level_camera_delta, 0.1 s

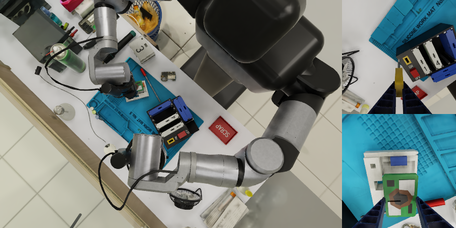R -164 994 201, 7 100 2, -25 0 97, 46. L -46 787 -72, 0 100 0, 1 0 100, 11. Camera 1051, 0 100 8, 100 0 0

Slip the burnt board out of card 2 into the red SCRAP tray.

R500495499499499503489 L500500500500500500489
